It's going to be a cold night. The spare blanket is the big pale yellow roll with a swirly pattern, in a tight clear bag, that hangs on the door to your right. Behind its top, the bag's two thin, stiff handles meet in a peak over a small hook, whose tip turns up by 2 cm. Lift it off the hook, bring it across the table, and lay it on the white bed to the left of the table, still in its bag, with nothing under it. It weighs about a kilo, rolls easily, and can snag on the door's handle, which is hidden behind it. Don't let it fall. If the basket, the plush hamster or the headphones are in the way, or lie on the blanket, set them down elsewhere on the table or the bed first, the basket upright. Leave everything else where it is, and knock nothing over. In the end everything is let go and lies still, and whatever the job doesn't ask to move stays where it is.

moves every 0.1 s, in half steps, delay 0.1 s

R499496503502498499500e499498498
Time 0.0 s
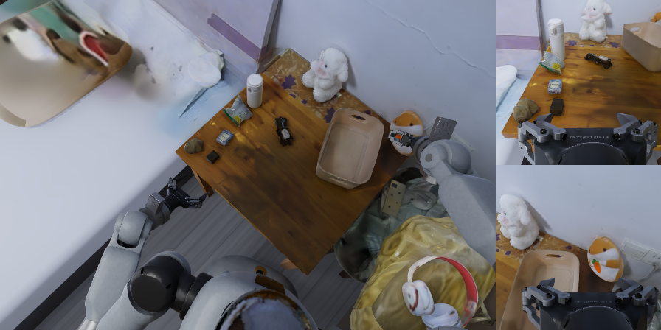C571 R627734355518580557596499471103e622637229 L458774329551558564578499438102e398725193

R494484507504494494500e495492498
R490468513506488489500e489482494
R480452521511480485500e482472492
R473438524514474481500e476464488
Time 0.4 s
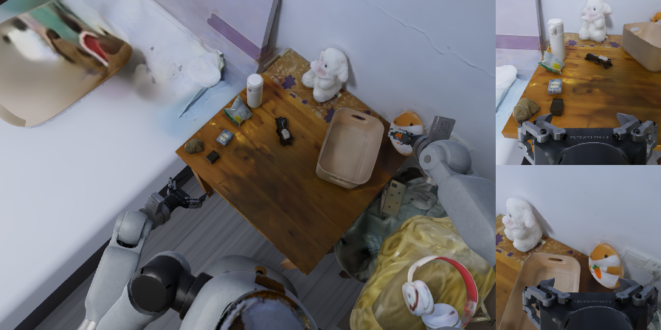C571 R625728358518576563597494479103e620634228 L458774329551558564578499438102e398725193

R461428522514470477500e472456483
R449420518516464470500e466452479
R437418510515456468500e459446473
R426424497510452466500e454444467
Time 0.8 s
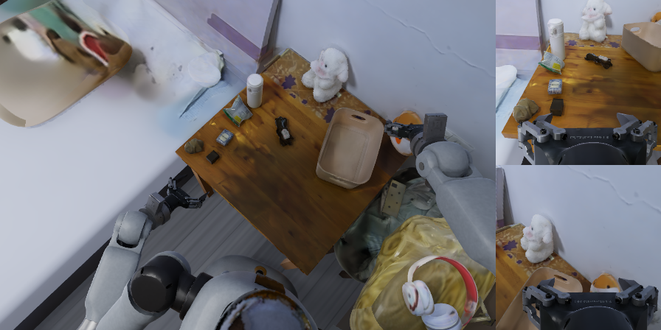C571 R617714362515566574598479499103e615627225 L458774329551558564578499438102e398725193

R422430482507448463500e450442462
R413442466503444460500e445442455
R418460445498444458500e441444448
R420480424491442456500e435446446
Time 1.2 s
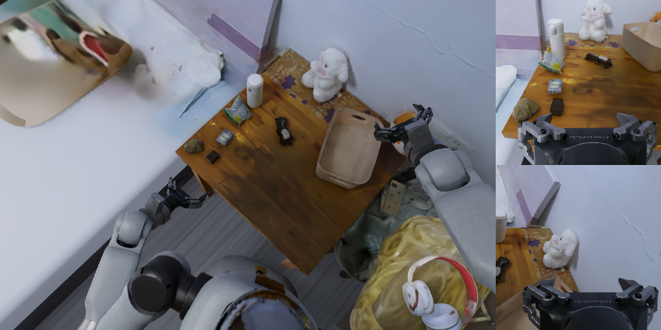C571 R598700357500560580578450538103e603614216 L458774329551558564578499438102e398725193

R434498404486444454500e433450441
R454514385479446452500e431456435
R474528366473450453500e428462434
R500534354468456452500e428468432
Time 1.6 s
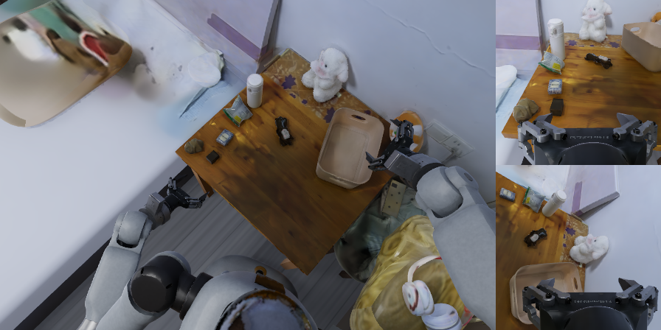C571 R588703334492573568536439570103e590606204 L458774329551558564578499438102e398725193

R520538346464462452500e428474432
R539536340461466451500e430480433
R556530338460472454500e433486434
R567520338460478458500e434492438
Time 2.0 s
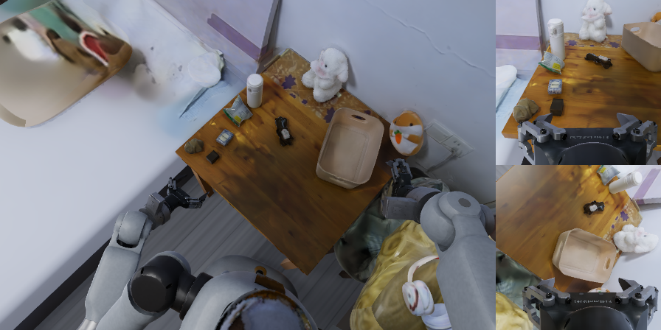C571 R595710302505590544496456590103e576601191 L458774329551558564578499438102e398725193

R571510344460484460500e438496441
R570502358464488463500e444500447
R565494373468490468500e451504453
R557490389472494473500e460506458
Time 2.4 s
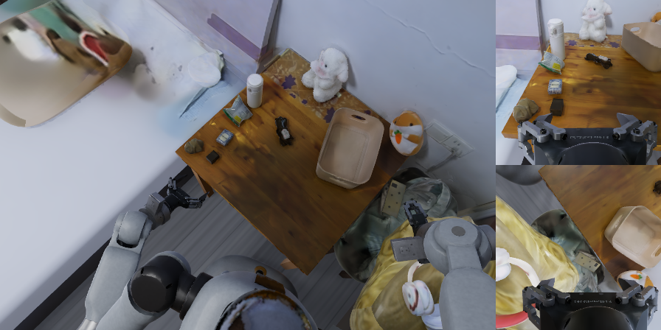C571 R608711275524594523479482596103e567601181 L458774329551558564578499438102e398725193

R546488411478496478500e467506466
R532490435483498485500e475504475
R519494460490500491500e484502487
R507498484e493502494
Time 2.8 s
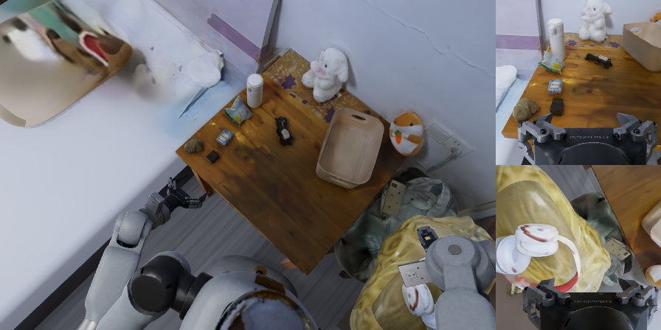C571 R617709259537592510475500597103e561602176 L458774329551558564578499438102e398725193

R502500495
hold
hold
hold
R503512497501494502460
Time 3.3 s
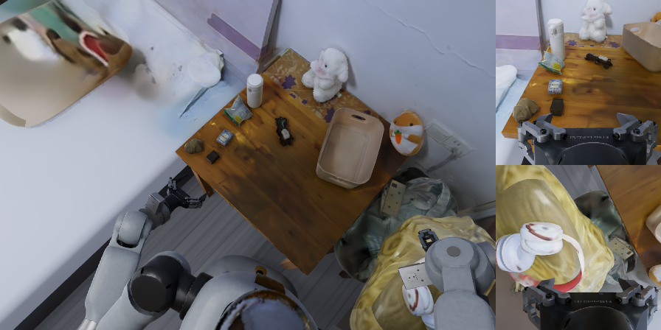C571 R617709258538592509475500597103e562602174 L458774329551558564578499438102e398725193

R502524495499490503460
R499546492498484505460e575520472
R501560491497478508464e591526470
R495568493498476512476
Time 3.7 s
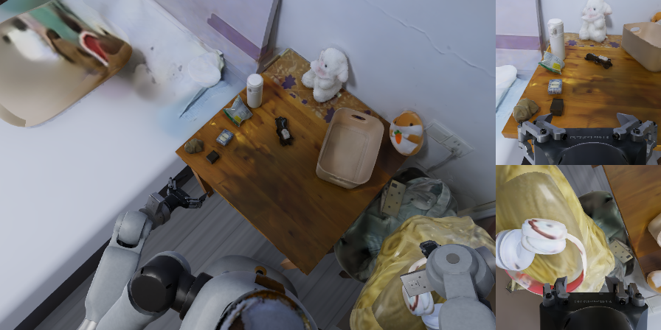C571 R619716257535593513464501593052e570604172 L458774329551558564578499438102e398725193

R499566492497478510487
R502560495499484507500
R503554497498492505500
R507548501
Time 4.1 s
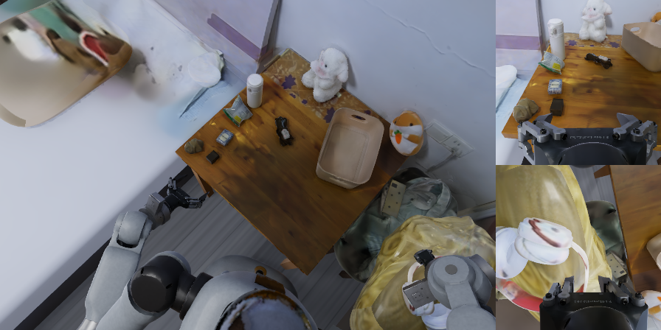C571 R620727257530594515453500588040e582608171 L458774329551558564578499438102e398725193

R508546503
R508540503
R506534504
R503520503500500500461
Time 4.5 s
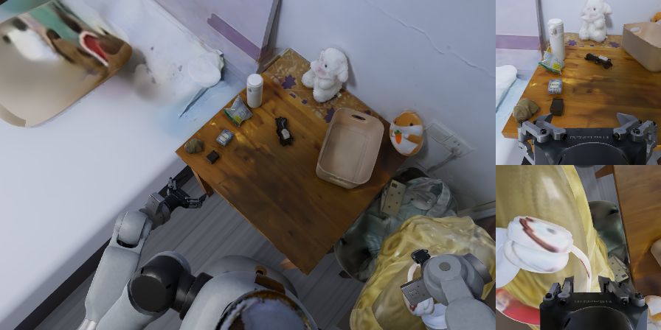C571 R622735258529594515453500588040e588608176 L458774329551558564578499438102e398725193

R500510500500500500461
R500504500501498502472
R500502500501500502492
R501484502
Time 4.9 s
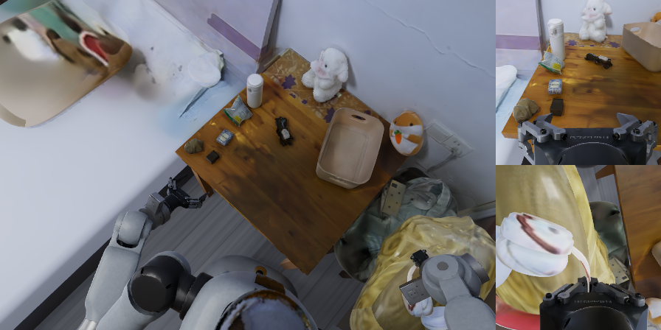C571 R622737257528595515452500588003e589609177 L458774329551558564578499438102e398725193

R501466502
R499448509
R496440512
R496448517
